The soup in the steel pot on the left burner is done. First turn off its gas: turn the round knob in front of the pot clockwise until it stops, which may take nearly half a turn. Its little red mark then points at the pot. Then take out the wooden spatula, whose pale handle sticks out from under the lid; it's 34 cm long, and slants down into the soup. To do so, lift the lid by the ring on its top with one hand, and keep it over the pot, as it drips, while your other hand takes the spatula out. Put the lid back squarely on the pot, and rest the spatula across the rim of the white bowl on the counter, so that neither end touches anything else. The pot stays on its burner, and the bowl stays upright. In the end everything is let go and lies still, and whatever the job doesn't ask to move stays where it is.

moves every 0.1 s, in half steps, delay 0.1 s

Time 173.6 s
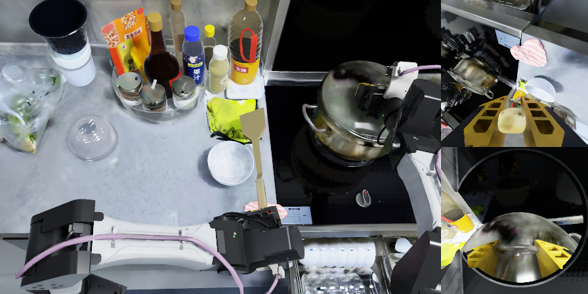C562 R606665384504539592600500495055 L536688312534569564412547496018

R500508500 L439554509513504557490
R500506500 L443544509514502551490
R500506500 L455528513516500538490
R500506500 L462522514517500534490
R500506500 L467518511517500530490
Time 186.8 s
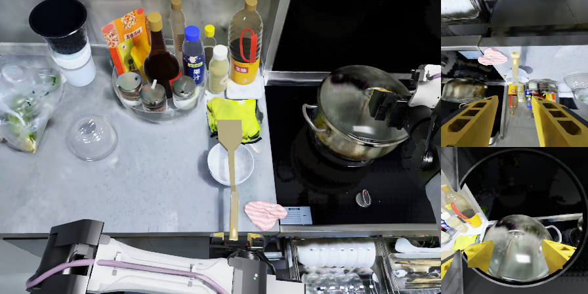C562 R607649367504541591600500495078 L520683297504572569400504502051

hold
hold
hold
hold
hold
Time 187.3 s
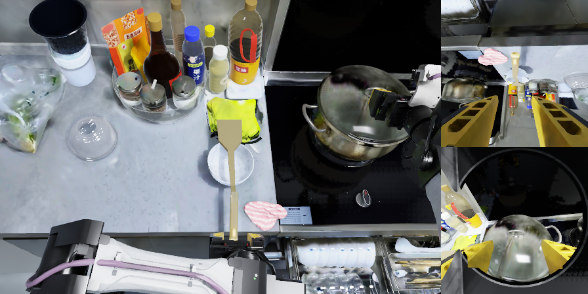C562 R607648367504541591600500495078 L520683297504572569400504502051

done
